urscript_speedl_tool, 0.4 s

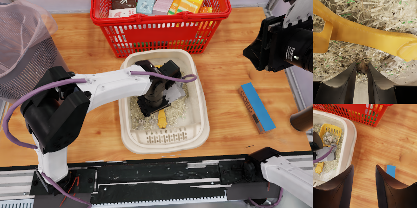R 220 366 287, -31 52 80, 93 0 36, 31. L -38 696 255, 5 100 3, 46 0 -89, 19. Camera 717, 0 92 39, 100 0 0

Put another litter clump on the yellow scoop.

speedl(in_tool([0.000, 0.000, 0.000, 0.00, 0.00, 0.00]), a=5) # right
rq_move(160) # right
speedl(in_tool([0.016, -0.009, -0.137, 0.01, 0.03, 0.03]), a=5) # left
rq_move(255) # left
